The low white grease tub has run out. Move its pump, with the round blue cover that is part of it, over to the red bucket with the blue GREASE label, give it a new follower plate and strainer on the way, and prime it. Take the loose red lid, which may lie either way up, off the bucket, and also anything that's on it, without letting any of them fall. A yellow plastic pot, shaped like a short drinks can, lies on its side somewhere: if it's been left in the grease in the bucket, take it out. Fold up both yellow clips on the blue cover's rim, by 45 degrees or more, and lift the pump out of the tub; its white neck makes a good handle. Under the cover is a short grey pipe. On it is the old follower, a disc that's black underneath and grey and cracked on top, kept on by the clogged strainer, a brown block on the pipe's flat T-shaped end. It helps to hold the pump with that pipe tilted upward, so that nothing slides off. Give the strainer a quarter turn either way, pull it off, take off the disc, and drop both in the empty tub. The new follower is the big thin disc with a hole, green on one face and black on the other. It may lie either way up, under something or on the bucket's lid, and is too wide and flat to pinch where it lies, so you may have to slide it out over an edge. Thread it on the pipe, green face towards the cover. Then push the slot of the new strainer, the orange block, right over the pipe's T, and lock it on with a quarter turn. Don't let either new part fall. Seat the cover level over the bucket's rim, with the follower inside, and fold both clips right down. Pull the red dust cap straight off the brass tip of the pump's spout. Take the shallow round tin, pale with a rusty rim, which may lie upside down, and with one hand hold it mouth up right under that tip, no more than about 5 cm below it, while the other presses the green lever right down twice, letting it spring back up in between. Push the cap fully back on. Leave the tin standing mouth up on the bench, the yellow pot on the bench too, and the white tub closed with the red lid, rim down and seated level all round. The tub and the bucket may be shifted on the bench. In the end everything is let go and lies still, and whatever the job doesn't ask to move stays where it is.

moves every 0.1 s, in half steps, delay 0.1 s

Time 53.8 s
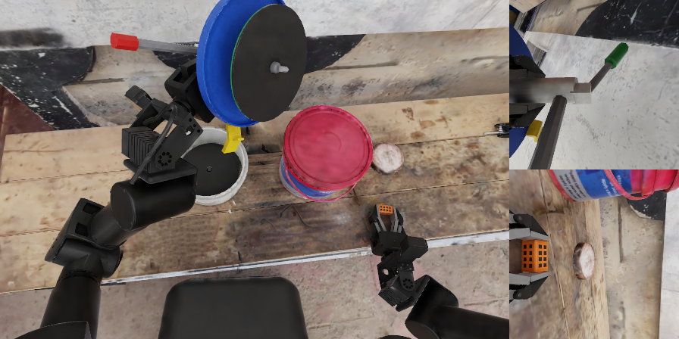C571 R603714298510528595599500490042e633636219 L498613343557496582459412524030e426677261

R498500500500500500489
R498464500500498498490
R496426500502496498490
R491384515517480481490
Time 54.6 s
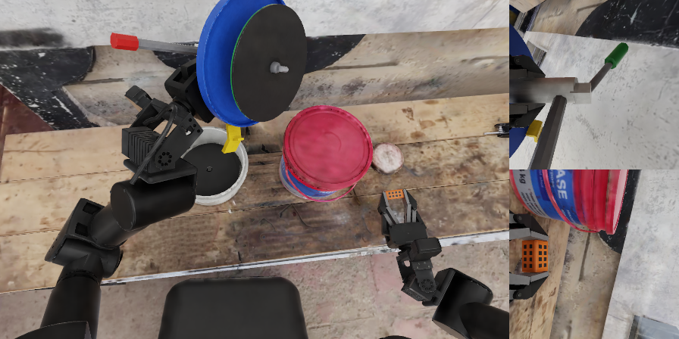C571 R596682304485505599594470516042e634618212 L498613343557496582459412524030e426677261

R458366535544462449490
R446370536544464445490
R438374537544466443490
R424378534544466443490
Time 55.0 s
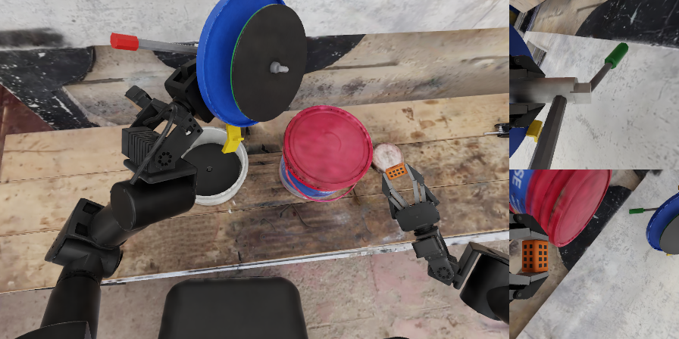C571 R584657310456489589568431524042e633610208 L498613343557496582459412524030e426677261

R420382532542468441490e497494482
R414386530540472439490e499498484
R412382530542474439490
R405384523540476437490
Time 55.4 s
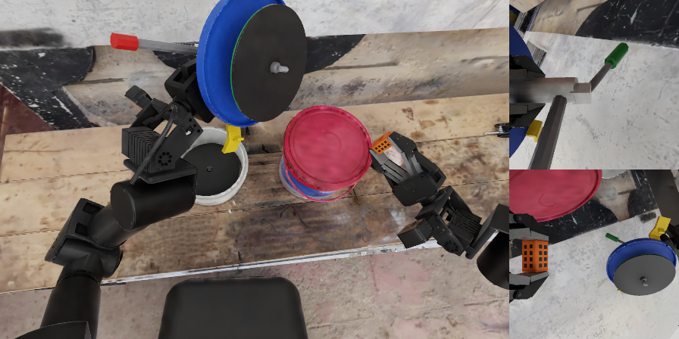C571 R567637317433492574525404513042e632609207 L498613343557496582459412524030e426677261

R403388517539480435490
R398386507541484435490
R398386501541486433490
R399386489541488431490
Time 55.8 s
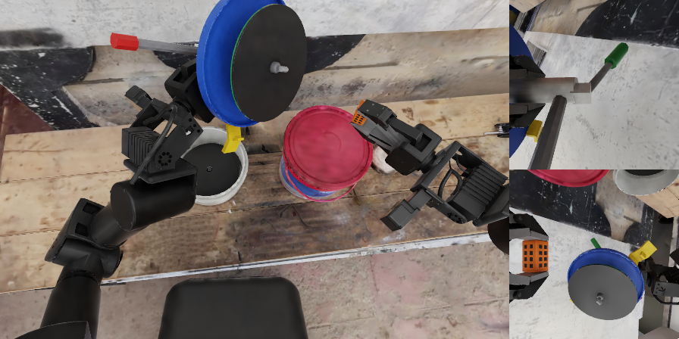C571 R548618320426512566475404489042e632613215 L498613343557496582459412524030e426677261

R401382485545492433490
R404388479546496439490
R436422481530496468490
R434420477532496466490
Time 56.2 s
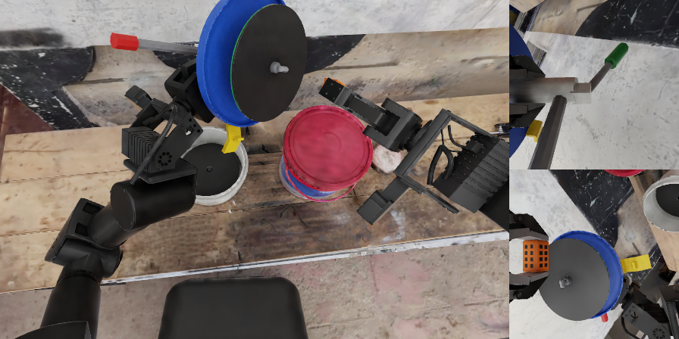C571 R532600317432525569440428466042e630625238 L498613343557496582459412524030e426677261

R444462500522502470490
R432480507513494491490
R469508512
R488504505
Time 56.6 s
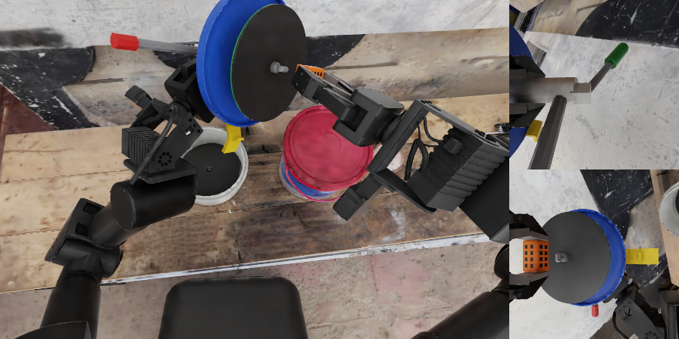C571 R523596318436527572430440460042e623628253 L498613343557496582459412524030e426677261

Re504494494
Re506494494
hold
hold
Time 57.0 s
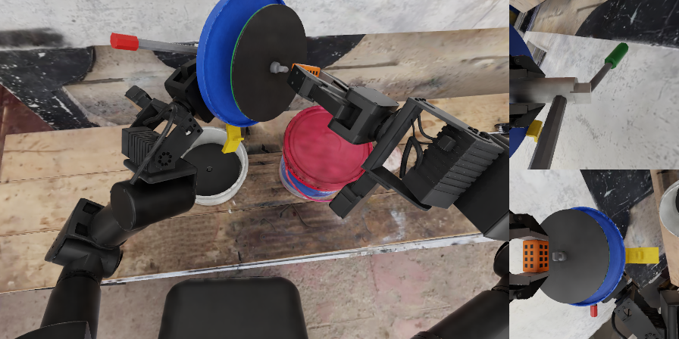C571 R523596319436527572430441460042e622627254 L498613343557496582459412524030e426677261

hold
R490508507
R481514513
R475518514
R479516512
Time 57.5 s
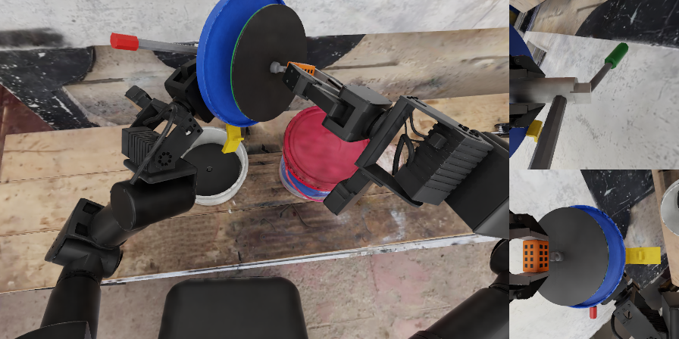C571 R520598321436526572430441460042e621628256 L498613343557496582459412524030e426677261

R481516513
R483514513
R483514513
R483516511
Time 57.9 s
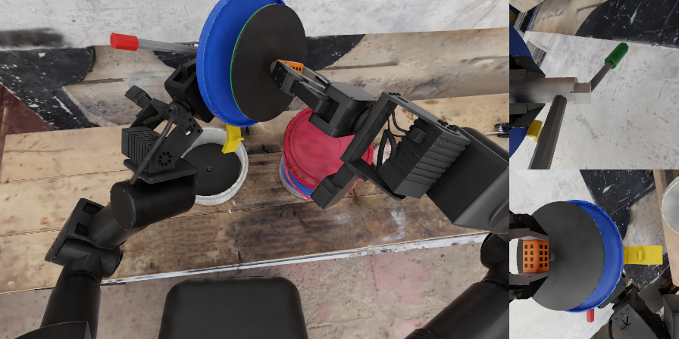C571 R517600323436526572430441460042e619629259 L498613343557496582459412524030e426677261

R488512507
R494506502
R498506500
R498506500
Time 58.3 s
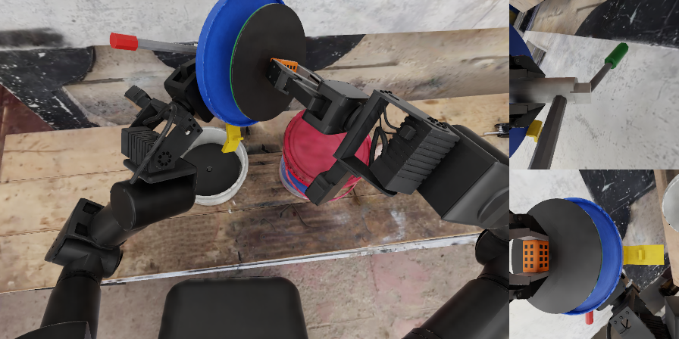C571 R515600324436526572430440460042e618630260 L497613343557496582459412524030e426677261

R498506500
R498506500
R498506500
R498506500
R498506500
R498506500
R498504500
R498504500
R498504500
R498504500
R498504498
R498504498
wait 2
R498504500513490491490
R498504500527482480490
R500504498538474471490
R502504498546468465490
R502502498547468462490 L504500498
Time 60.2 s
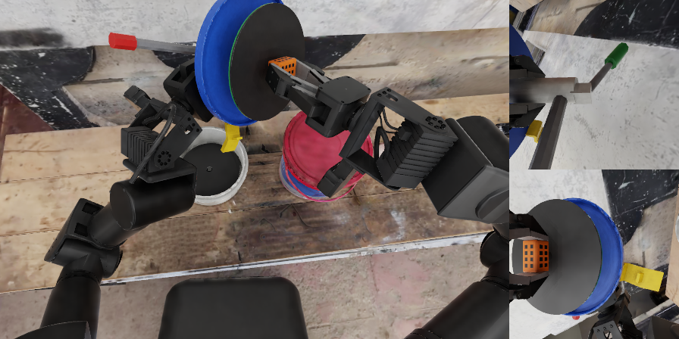C571 R515601325428520566431469435042e619628259 L497613343556496582459412524030e426677261

R502502498547468462490
R500500498549466462490
R500500498549468460490
R500500498549468462490e507486491
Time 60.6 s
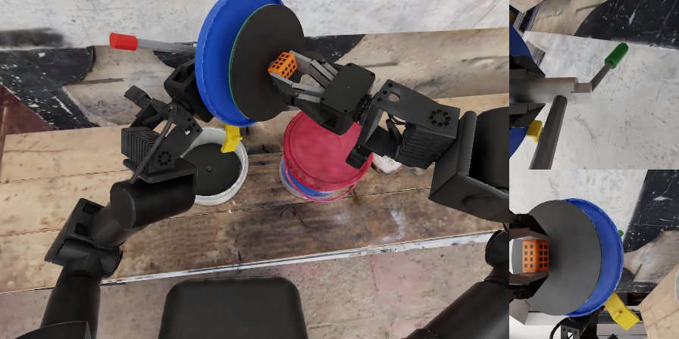C571 R516601325419520555447514416042e620626258 L497614343557496582459412524030e426677261

R500500496547468462490e511488485
R500502498547470462490
R500502498548470464490
R500502498536476471490
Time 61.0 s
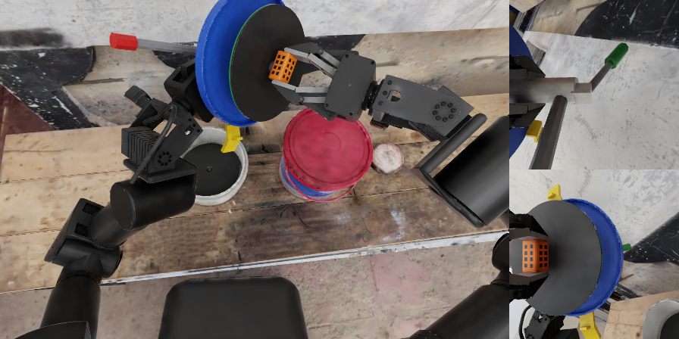C571 R516601325413525543476555420042e621625257 L497613343557496582459412524030e426677261

R500502500527482480490
R508496495513490489490
R515492489
R513492491
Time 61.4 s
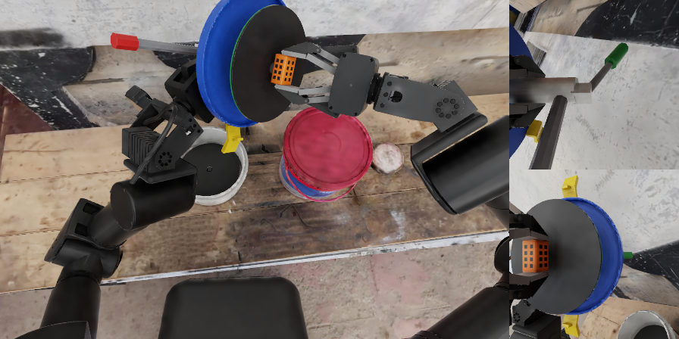C571 R517601323412529538488565425042e621625256 L499613342558496581459412524030e426677261

R508490497 L494500504
R504492502 L492500507
R504492502 L492500507
R504492502 L492502505
R504494500 L492502505
R504494500 L492502505
R504494502 L492502507
R504494502 L492502507
R504494502 L492502505
R504494502 L492502505
R504494502 L492502507
R504494502 L492502507
R504494502 L492502507
R500498504 L492502507
R496500506 L492502507
R496500506500502502518 L492502507
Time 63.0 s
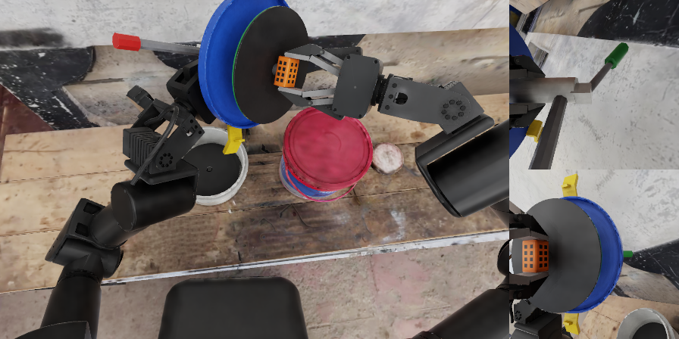C571 R517600323412529539488565425042e622624255 L499613342558495581459412524030e426677262

R498500504500502502518 L494502504
R498500500500500500514
R498502496 L504502498
R496502496 L504502498
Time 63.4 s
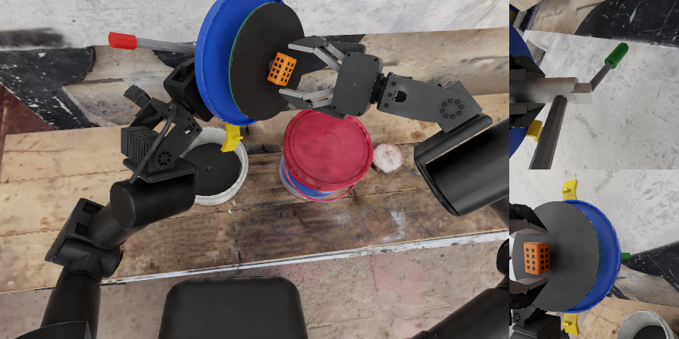C571 R517600324413528540487565425058e622624254 L497613343557495582459412524030e426677262

R496500496 L504502498
R496500496 L504502498
R522486476 L502502498
R549472456498498502500
R571504459473502518494 L487498489520496501490e466508476
R576550468446506534494 L472496478538490503490e446524448
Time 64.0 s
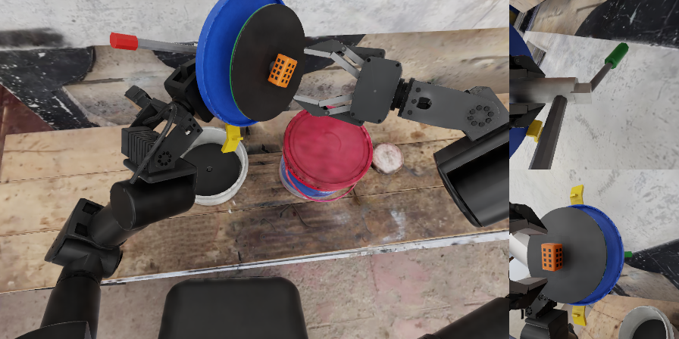C571 R525598317411526536485558420057e627622245 L497611342556489582458411517030e423678258

R579582482434510537489 L458510469549486507490
R577590484434512537492 L454512467557486508490
R575594485435514539488 L452518471553488518490
R575596481432516537491 L450520478550488526490
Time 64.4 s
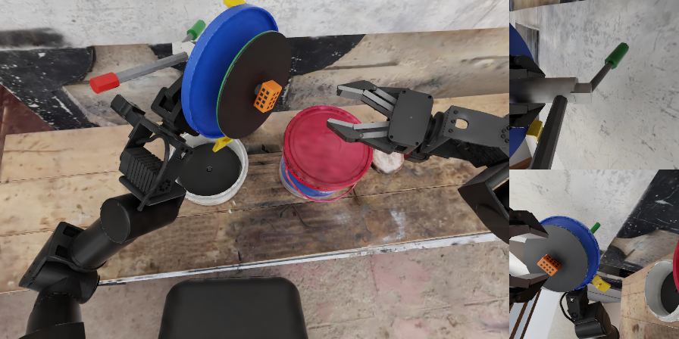C571 R540612313407515533468511406045e633618223 L489610335551460576464410476030e409681246

R574596475432518537488 L453516485547492539490
R574590471435518539491 L457520491540494547490e417452464
R574590469435520541488 L458514497536492552490e424442471
R572588467435522541491 L458510499534492554490
